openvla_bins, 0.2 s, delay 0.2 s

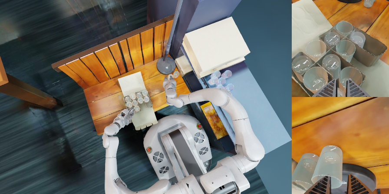R 191 -166 1446, 5 -53 85, -100 3 8, 27. L -108 104 1364, 38 -38 85, 85 50 -16, 15. Camera 1468, 0 -16 -99

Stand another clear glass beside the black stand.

127 128 121 128 128 128 59 131 125 133 128 128 128 30
